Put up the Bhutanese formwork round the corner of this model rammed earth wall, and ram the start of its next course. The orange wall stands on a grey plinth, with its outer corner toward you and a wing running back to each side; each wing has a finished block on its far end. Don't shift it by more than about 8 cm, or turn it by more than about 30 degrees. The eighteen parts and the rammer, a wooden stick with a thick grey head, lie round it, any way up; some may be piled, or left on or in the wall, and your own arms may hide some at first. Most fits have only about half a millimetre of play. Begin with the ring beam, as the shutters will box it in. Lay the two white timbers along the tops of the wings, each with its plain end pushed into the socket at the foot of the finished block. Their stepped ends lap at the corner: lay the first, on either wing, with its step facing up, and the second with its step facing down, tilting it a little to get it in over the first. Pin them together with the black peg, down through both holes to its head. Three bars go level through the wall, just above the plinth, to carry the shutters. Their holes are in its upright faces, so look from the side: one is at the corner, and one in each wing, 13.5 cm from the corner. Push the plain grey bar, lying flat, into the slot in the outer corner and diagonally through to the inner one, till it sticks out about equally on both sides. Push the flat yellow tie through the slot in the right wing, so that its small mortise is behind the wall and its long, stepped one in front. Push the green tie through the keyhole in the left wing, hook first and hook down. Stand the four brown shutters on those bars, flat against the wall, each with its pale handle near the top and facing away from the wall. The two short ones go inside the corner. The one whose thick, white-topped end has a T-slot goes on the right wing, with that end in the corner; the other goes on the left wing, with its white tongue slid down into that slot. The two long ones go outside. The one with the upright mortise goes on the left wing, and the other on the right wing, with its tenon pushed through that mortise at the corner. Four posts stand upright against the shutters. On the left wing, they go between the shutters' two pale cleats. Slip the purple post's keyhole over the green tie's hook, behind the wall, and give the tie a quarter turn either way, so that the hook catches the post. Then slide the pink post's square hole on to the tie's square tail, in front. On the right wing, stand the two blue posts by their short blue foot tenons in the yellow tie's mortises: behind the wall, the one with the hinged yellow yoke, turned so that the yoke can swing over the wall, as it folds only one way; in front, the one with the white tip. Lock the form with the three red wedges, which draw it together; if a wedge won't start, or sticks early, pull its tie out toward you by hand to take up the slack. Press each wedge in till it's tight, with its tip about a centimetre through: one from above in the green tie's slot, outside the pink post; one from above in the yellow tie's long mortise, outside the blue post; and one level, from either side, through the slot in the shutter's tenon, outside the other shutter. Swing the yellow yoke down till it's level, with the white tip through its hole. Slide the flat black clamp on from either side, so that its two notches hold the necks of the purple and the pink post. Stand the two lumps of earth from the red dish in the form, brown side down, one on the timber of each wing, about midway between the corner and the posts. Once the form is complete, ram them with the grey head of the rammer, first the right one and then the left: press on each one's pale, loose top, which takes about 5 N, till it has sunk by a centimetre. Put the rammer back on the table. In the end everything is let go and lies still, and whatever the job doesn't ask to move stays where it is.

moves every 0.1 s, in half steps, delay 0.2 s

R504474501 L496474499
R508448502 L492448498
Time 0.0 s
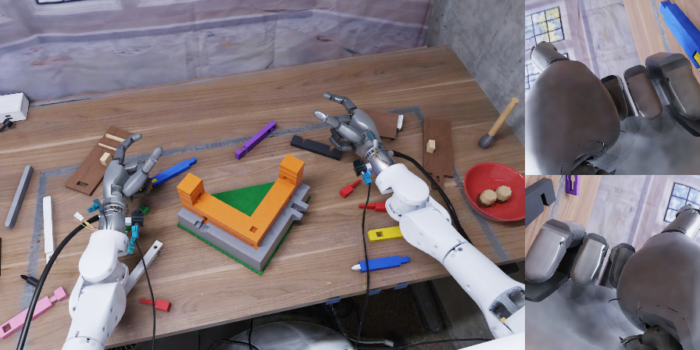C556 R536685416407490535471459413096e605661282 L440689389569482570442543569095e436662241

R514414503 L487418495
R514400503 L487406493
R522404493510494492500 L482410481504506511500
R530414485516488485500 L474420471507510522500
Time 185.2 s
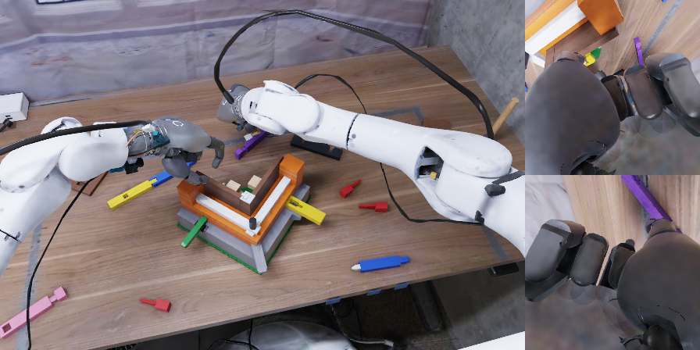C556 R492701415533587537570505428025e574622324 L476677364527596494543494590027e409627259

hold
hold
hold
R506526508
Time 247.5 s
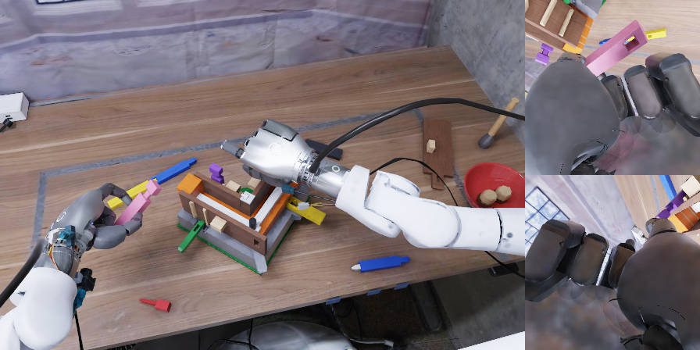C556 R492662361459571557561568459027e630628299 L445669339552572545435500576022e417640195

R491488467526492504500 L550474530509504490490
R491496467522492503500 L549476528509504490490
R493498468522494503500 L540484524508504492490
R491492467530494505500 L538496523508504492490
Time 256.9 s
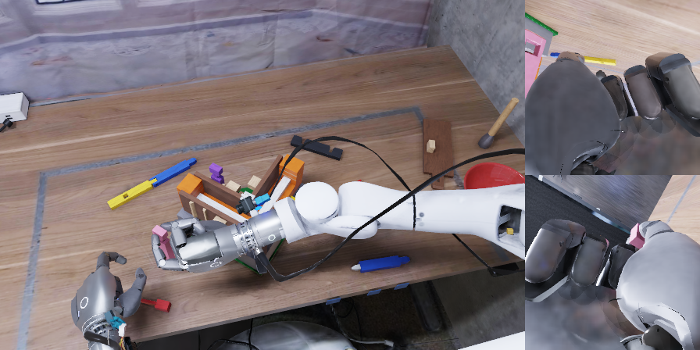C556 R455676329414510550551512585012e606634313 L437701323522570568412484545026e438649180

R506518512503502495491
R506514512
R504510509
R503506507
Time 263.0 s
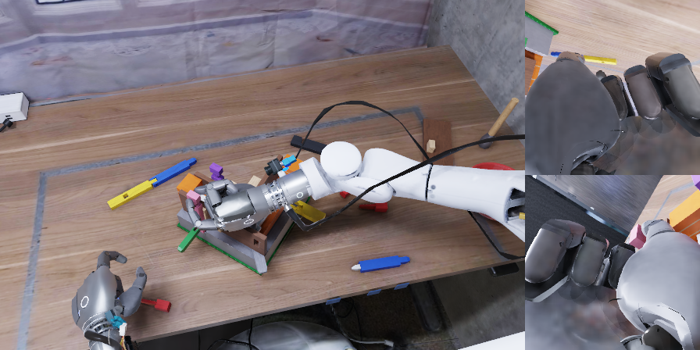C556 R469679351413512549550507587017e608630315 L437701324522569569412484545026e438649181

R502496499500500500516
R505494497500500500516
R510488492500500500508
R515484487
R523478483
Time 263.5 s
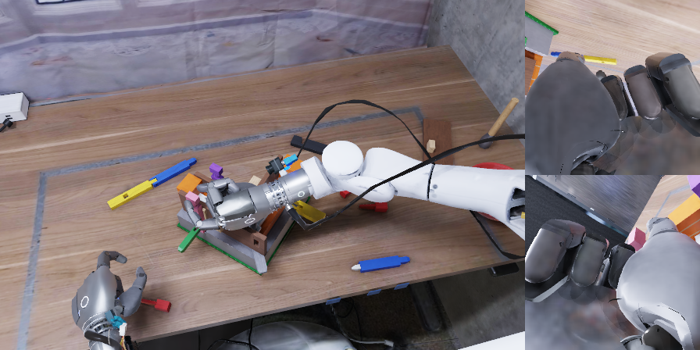C556 R469678351414512549550507586030e609630315 L437701324522569569412484545026e438649181

R527474480
R528472478
R528474478
R516484483
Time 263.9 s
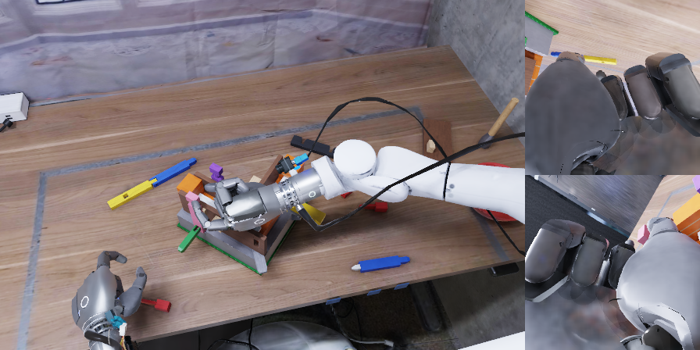C556 R474674348414512549550507586031e614627313 L437701324522569569412484545026e438649181

R504494491
R497498493
R499498496
R499498496
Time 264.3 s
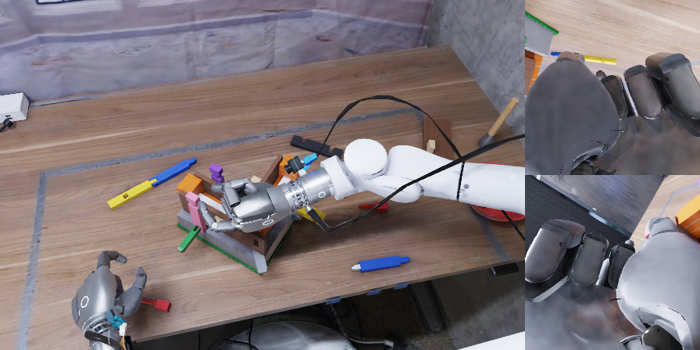C556 R477671347414512549550507586031e618625312 L437701324522569569412484545026e438649181

R499498494
R499500496
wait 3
R488486499495504503500 L505494497501508504500
R475470500490510508500 L510488494503516507500
R462454497483514510492 L511490486499526512500
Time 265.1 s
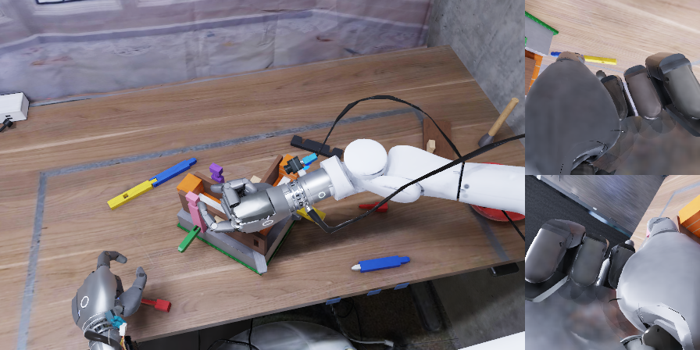C556 R477671346414512549550508586031e618625312 L437701324522569569413483546026e437648180

R458454496481516512492 L512496482497530514500
R458452494478518513500 L513498480496534518500
R463454493474520513500 L515498481495534519500
R467456492473518510500 L515500481493534521500
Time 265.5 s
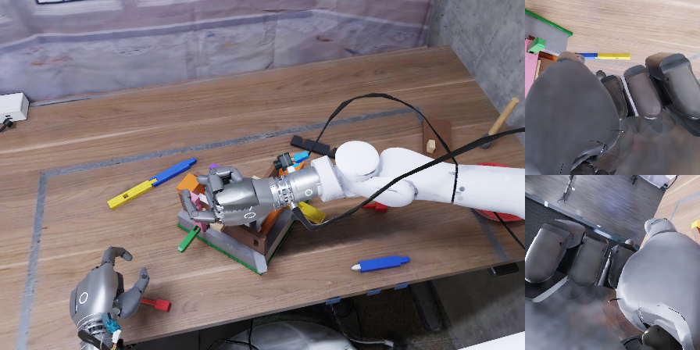C556 R470663347419512558559522578026e617626312 L441698322529570565424476560026e430641179

R471458491473518510500 L517500481491534521500
R479464491473518508500 L517500481491532522500
R486470489472518506500 L516500483492530525500
R493472488470518505500 L518502484492530525500
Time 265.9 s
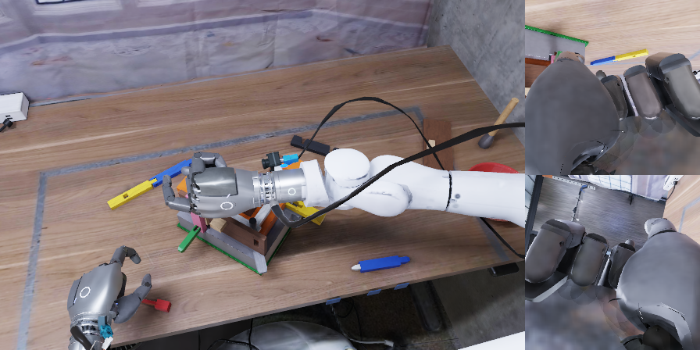C556 R464655347427519566567540562026e616627312 L444697320533577555444470577026e420630180

R497474485470516505500 L520500484490530526500
R508482481470516503500 L518500484489526528500
R516490483471516499500 L522496485489526528500
R521496480474512498500 L523498483489524528500
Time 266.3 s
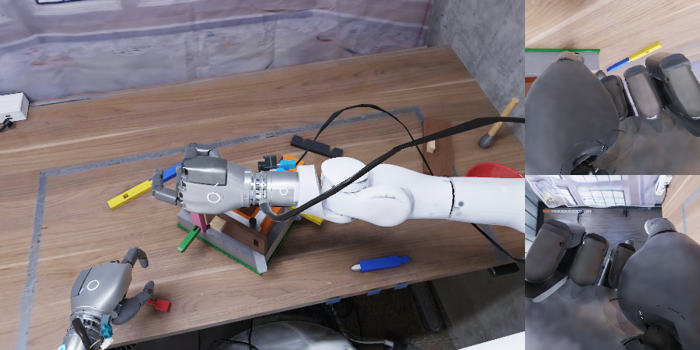C556 R463650346436531570573553543026e616628311 L447697317528586543467466588026e413621184

R523498479478510499500 L522498485489522530500
R524508483482510498500 L524500485489520530500e491486512
R520514484486508499500 L526498487491518531500e493494511
R512510491492504500500 L523498489491516531500
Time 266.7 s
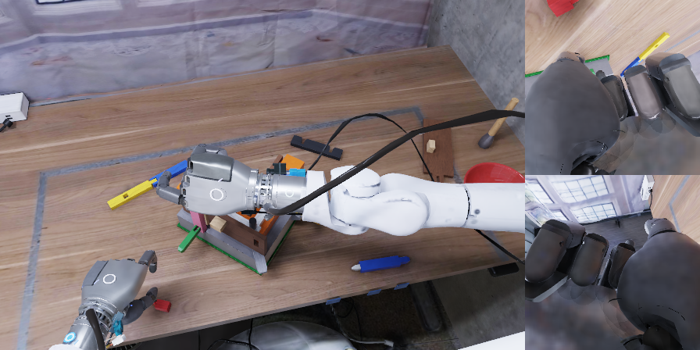C556 R468649342443545569577559526026e620628309 L451697314514593533489469594026e408614188

R505504497 L523498489490516533500
L526500487490514535500e488504532
L527502488490512535500e489512538
L529500492492508533500
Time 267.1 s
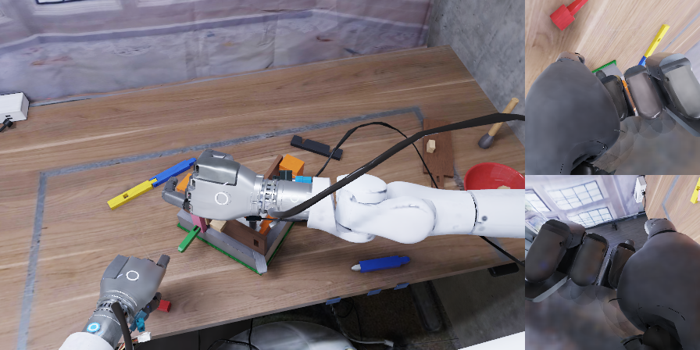C556 R470651341445548568578559521026e621628308 L453697311494597525506475597026e406613193

L526496496496508534500
L526502494496508536500e510568527
L521504497496504536500e540614487
L521504505498498528500
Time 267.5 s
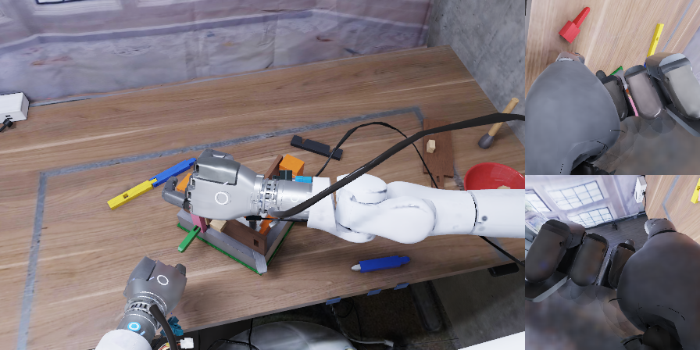C556 R470651341445548568578560521026e621628308 L457699308469593520517484597026e404617203

L521506507499498520500
L515504506499500512500
L508510502499500506500
L501512502501498506500
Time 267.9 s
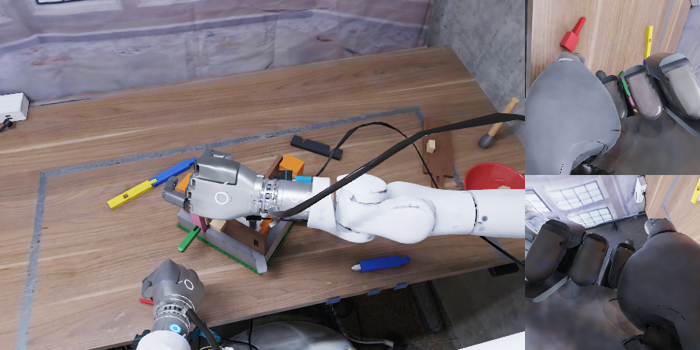C556 R470651341445548568578560521026e621628308 L459700307450585519520491597026e411635201

L499516498499498506500e520526492
L500518498499500506500
L499510498
L501508496
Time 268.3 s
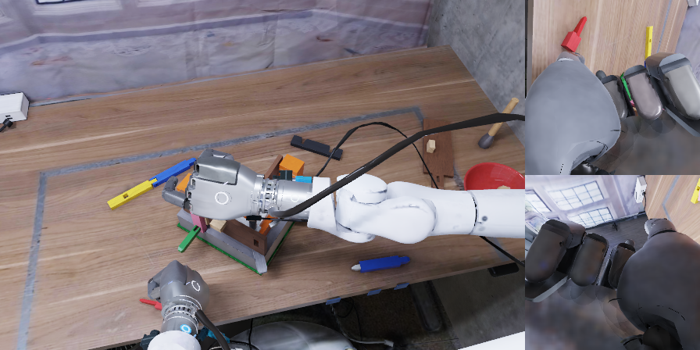C556 R470651341445548568578560521026e621628308 L459702308446582519521491597026e415640201

hold
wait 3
L489524502
L481548504
L475564502
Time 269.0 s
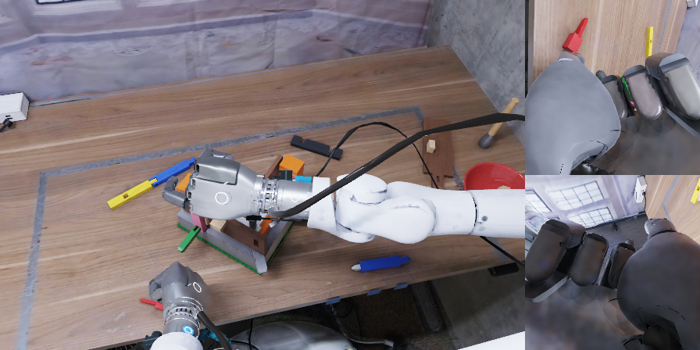C556 R470651341445548568578560521026e621628308 L459704308445582519521492597026e416641200

L477568501
L482556500
L484542500
L487532503
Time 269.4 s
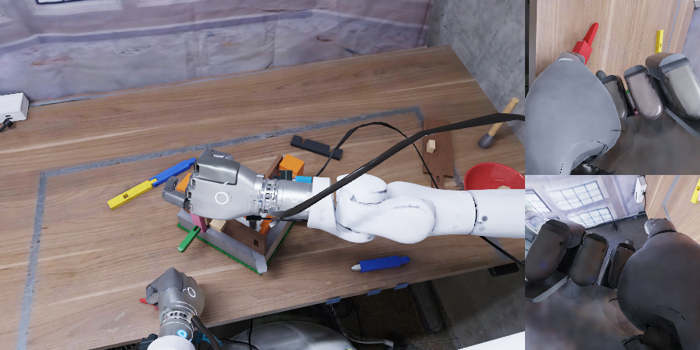C556 R470651341445548568578560521026e621628308 L455715309445581519521492597026e417642199

L487530503
L493518503500498500493
L500508502500498500493
L501502502500500500480
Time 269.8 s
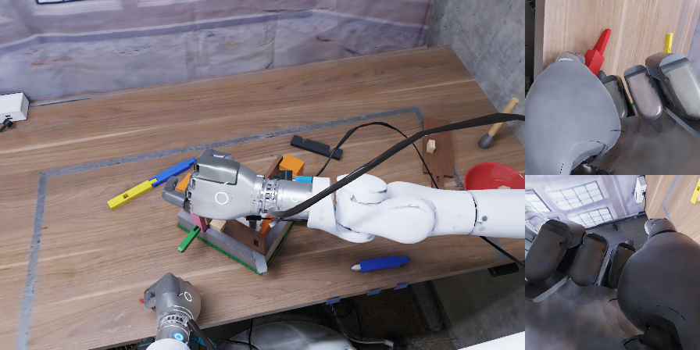C556 R470651341445548568578560521026e621628308 L453722309445581518521492598024e418643199

L499502498500500500482
L499478498500500500488
L499454498500500500488
L501440502500500500488
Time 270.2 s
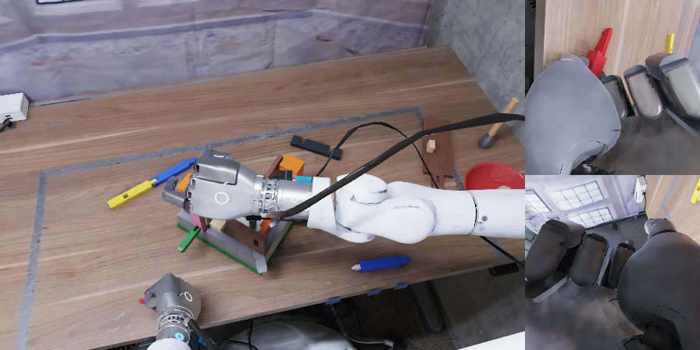C556 R470651341445548568577560521026e621628308 L453722309445581518520492598015e418643199

L501440502
L501462502
L500484502
hold
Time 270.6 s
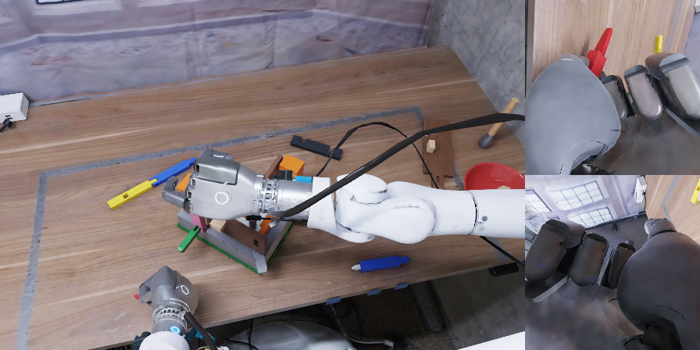C556 R470651341445548568577560521026e621628308 L452712310445582517520493598015e415640200

hold
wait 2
L503488503502500490490
L504478507502500482490
L499470514505500477490
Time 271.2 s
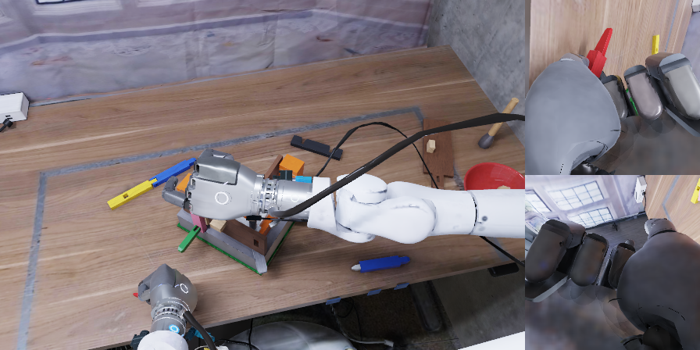C556 R470651341445548568577560521026e621628308 L453711309446582517520492598015e414638201

L498470516507500471490
L496472516507498469490
L496474516507498469490e494462474
L499476514509496469490e510484457
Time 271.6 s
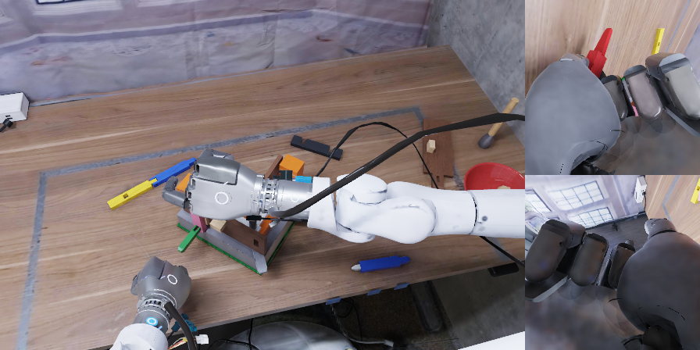C556 R470651341445548568577560521026e621628308 L454706312464591520517485598015e409629200

L493482511508492467490
L496486509508490467490
L495482513510490467490e524512458
L497484514510490467490e528520459
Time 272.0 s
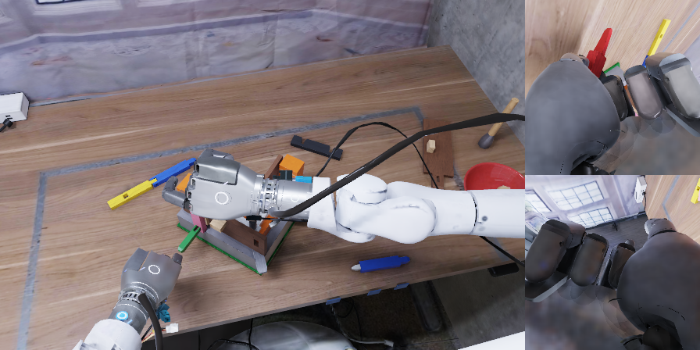C556 R470651341445548568577560521026e621628308 L456701316487596525509476597015e409625195

L494482517510488467490
L496482518510486467490
L498482518510486467490
L500484518510484467490
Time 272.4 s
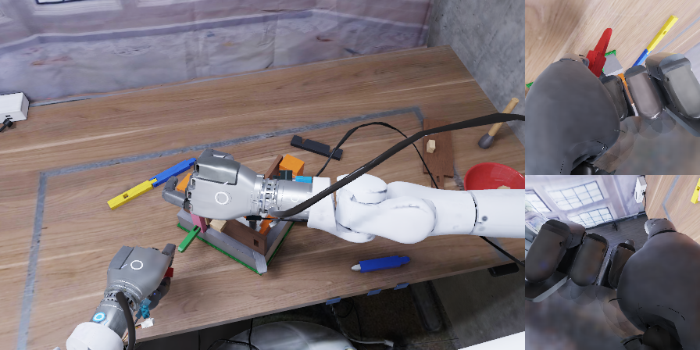C556 R470651341445548568577560521026e621628308 L457697319508594532496469595015e413627188

L499482522511482470490
L503482521512482468490
L505484522512482468490
L503484521509480469490
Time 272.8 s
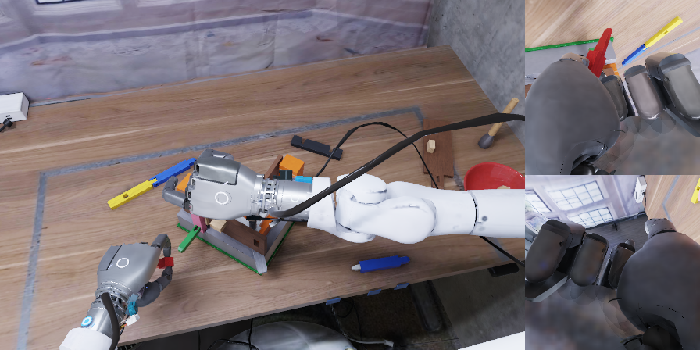C556 R470651341445548568577560521026e621628308 L458693323526588540478465591015e419633184

L505484522509480469490
L505482524511478470490
L505484524509478471490
L509486525507476471490
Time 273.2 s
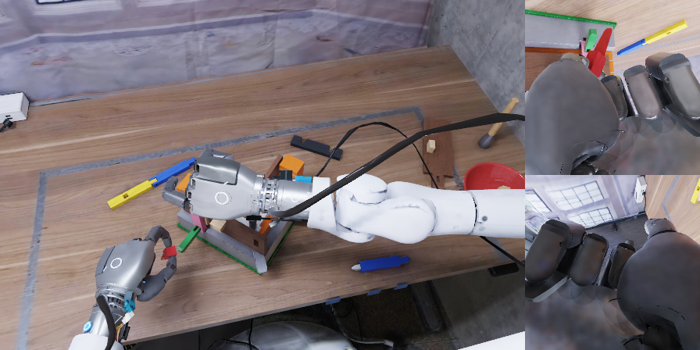C556 R470651341445548568577560521026e621628308 L459689327538578550459466584015e426640182

L508482527509476471490
L514480528509474471490
L512482527507474471490
L516482528505474470490
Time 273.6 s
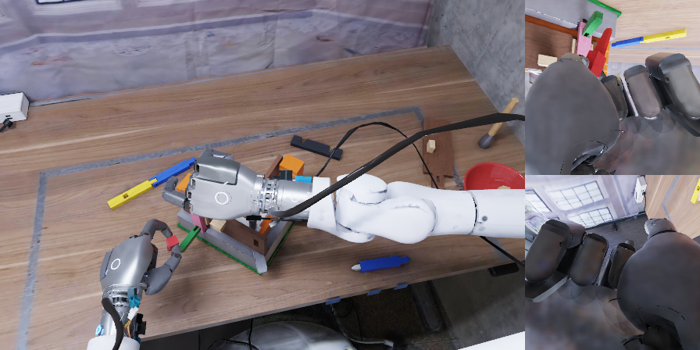C556 R470651341445548568577560521026e621628308 L460687331543567561439472574015e436648181

L514482530504472472490
L517482533504472474490
L518486535502472474490
L518490535502476476490
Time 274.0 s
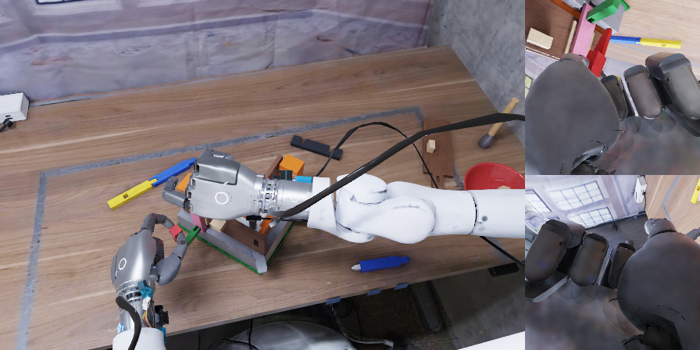C556 R470651341445548568577560521026e621628308 L461685336542557571422483560015e449656184

L519494533502480482490
L513498524501486488490
L512504517500492492490
L507508514501494496490
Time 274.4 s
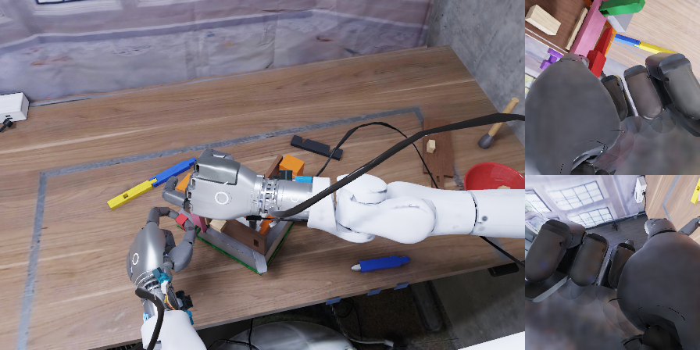C556 R470651341445548568577560521026e621628308 L464684341537552577412495546015e462663189

L505510514
L506510512499496496490
L506508512
L508508510
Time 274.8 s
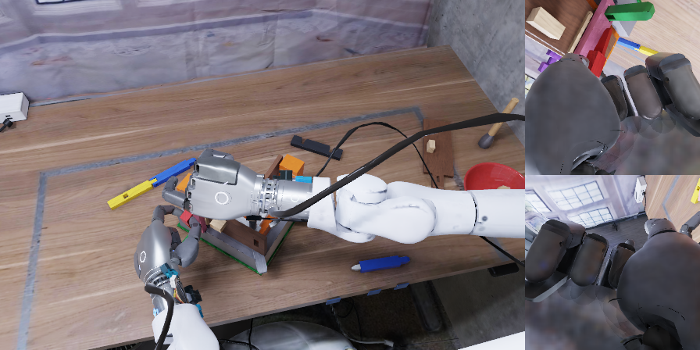C556 R470651341445548568577560521026e621628308 L465686344536551578410498543015e466665192

L504506507
L503502505
hold
hold
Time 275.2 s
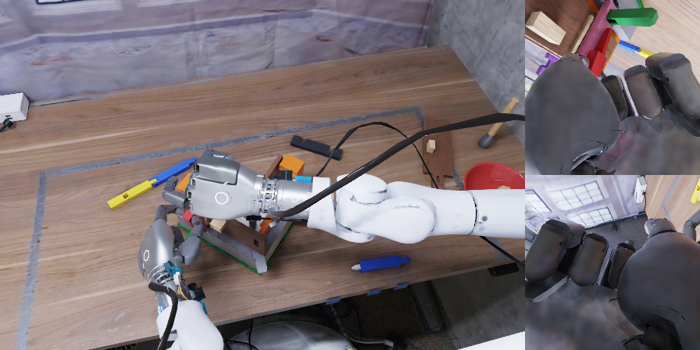C556 R470651341445548568577560521026e621628308 L466688345536551578409499542015e467665194

hold
L501504502
L502512500500498500490
L500516500
L502516500
L500510500
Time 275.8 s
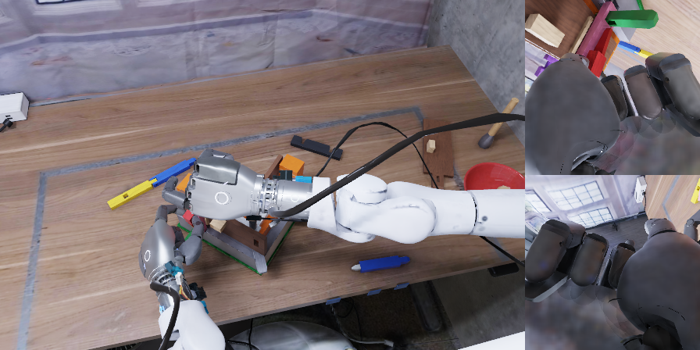C556 R470651341445548568577560521026e621628308 L466689345535550579409499541015e468666194

L500510502
L500514502
L500512502
L498506501
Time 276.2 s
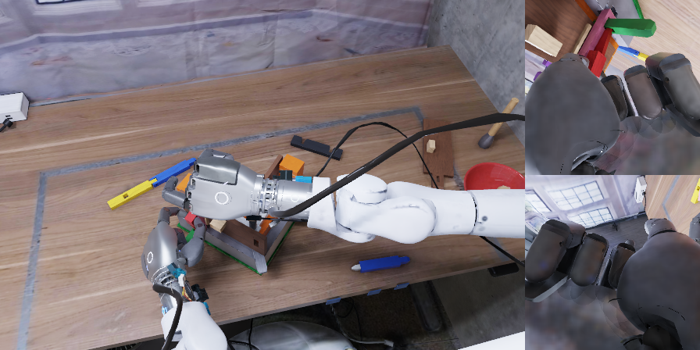C556 R470651341445548568577560521026e621628308 L467691345535550579409499541015e468666194

hold
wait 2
L500510500
L500518500
L498516500
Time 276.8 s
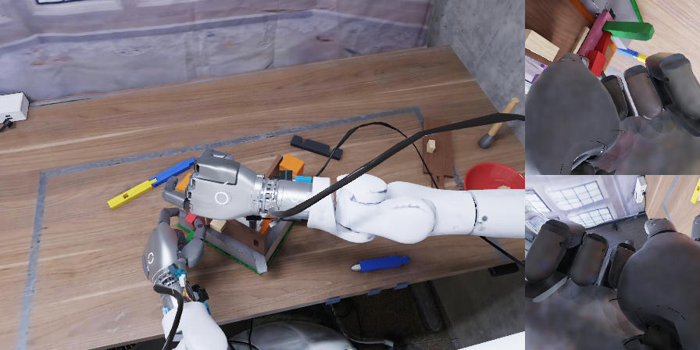C556 R470651341445548568577560521026e621628308 L466692346535550579409499541015e468666195

L498514500
L500514500
L498516500
L498512500
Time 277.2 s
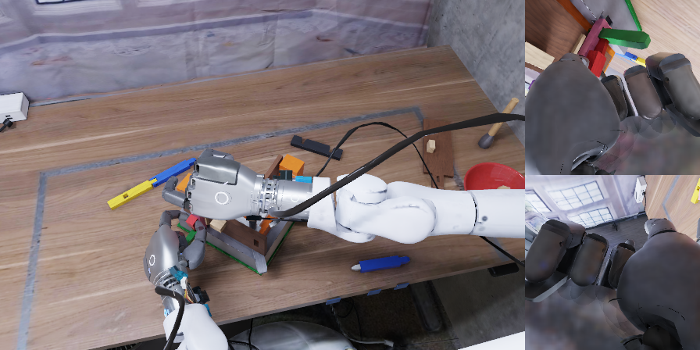C556 R470651341445548568577560521026e621628308 L467695346535550579409499541015e468666195

L499514498
L499516498
L499516498
L499512498
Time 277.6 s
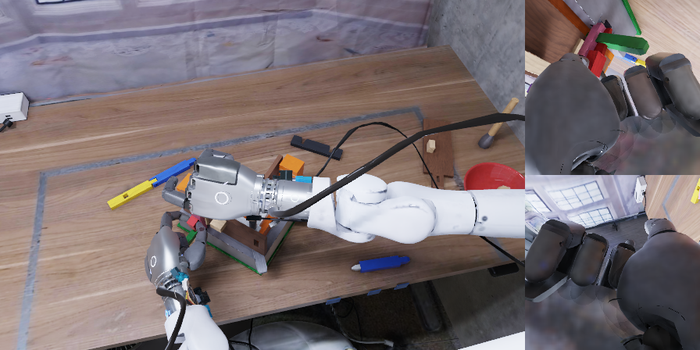C556 R470651341445548568577560521026e621628308 L467697346535550579409499541015e468666195

L499510498
L499510498
L499510498
L499510498
L499510498
L499510498
L499510498
L499510498
L499510498
L499510498
L499510498
L499510498
L499508498498498500514
L499504498
L500504498498500500508
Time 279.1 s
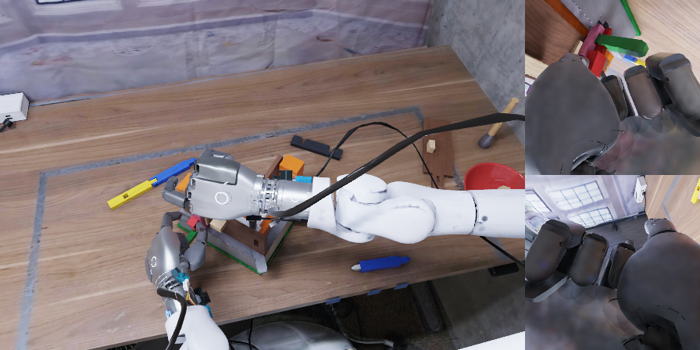C556 R470651341445548568577560521026e621628308 L467697346535550579409499541015e468666195

L502500500
hold
hold
hold
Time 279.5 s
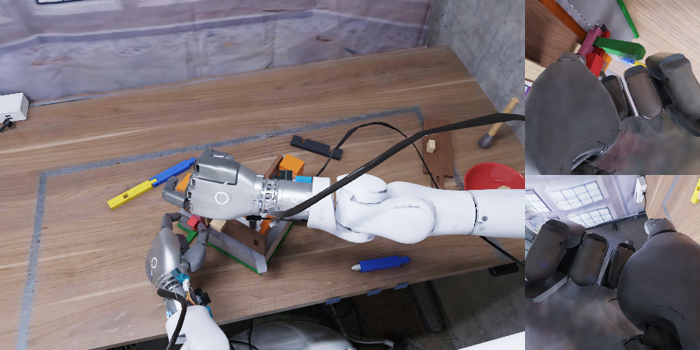C556 R470651341445548568577560521026e621628308 L467698346535550579409499541022e469666195

L499500498502500500515
L499500496502500500515
L495496486500500500507
L492488482
L489476477
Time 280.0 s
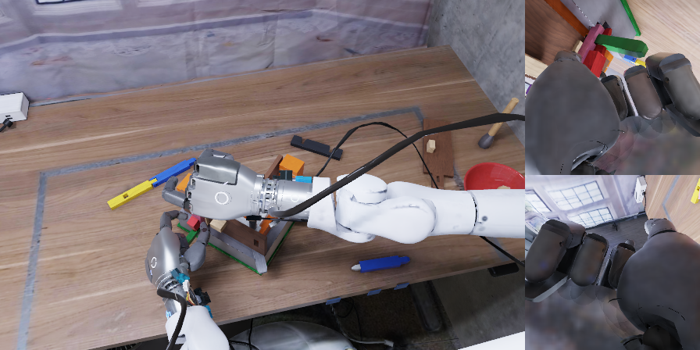C556 R470651341445548568577560521026e621628308 L467697346535549580409499541034e468666195

L488472473
L488470471
L488470473
L492484482
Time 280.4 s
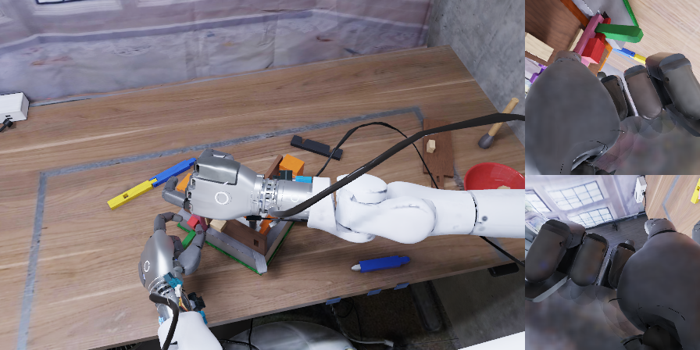C556 R470651341445548568577560521026e621628308 L465692342536549580409499541034e468664191

L496496491
L499504496
hold
hold
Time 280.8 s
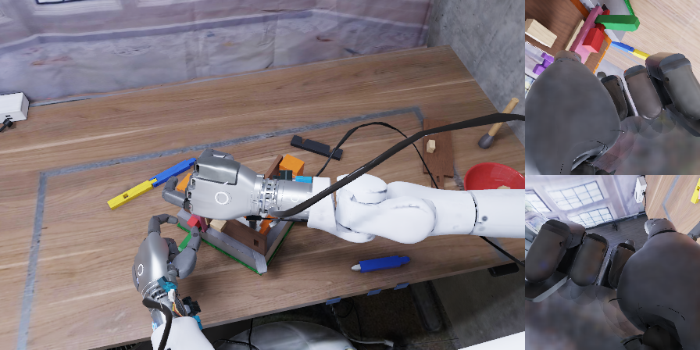C556 R470651341445548568577560521026e622628307 L464689339535549579409499541034e467663188

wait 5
R522500511500508498500 L505476497497500505500
R545500525500518498500 L509454496495498511500
R558502532500522498512 L519444496498500516489
R561508529500522498512 L525452498498500518489
R554510525500520500506 L525466498496502516500
R554512525498520500500 L527474498498502516500
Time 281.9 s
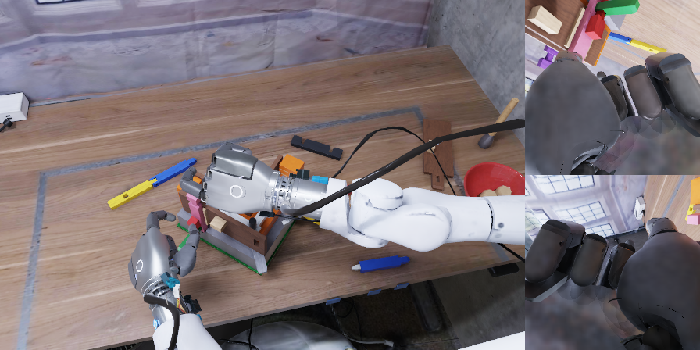C556 R479651347454549574580558511031e626627304 L464682337528556578409491540029e466663189

R557514528498522500500 L524480495499500520500
R562514533498524500500 L528484494499500520500
R537510517498514500500 L523494499499502512500
R537508517498514500500 L521504499499502512500
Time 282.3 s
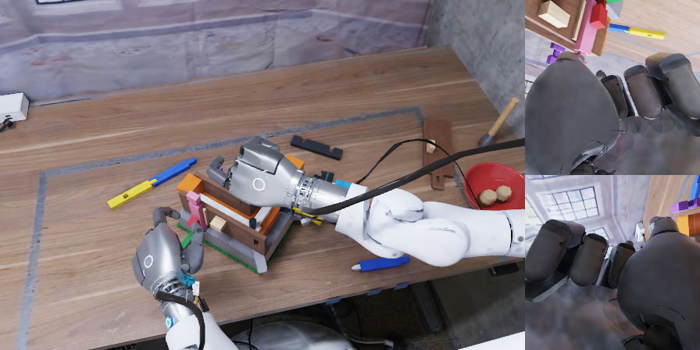C556 R491654353467549580581558498034e632625299 L467677336519561577410478539026e465664191

R549510526498520500500 L517508496502500519500
R562516533496524499500 L524510493501500521500
R535510516498514500500 L517510496499502512500
R535508516498514500500 L515514497502502511500
